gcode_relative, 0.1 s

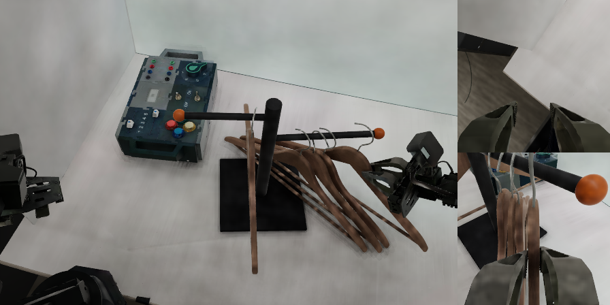R 352 -228 186, 48 72 -51, 83 -55 0, 12. L 153 440 183, 5 30 -95, 50 -83 -24, 39. Camera -88 5 835, 56 8 -82, 14 -99 0

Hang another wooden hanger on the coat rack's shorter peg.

T1 G91 G1 X-0.5 Y0.2 Z-0.3 A0.0 B0.0 C0.0 S0.0
T2 G91 G1 X0.0 Y0.0 Z0.0 A0.0 B0.0 C0.0 S40.2
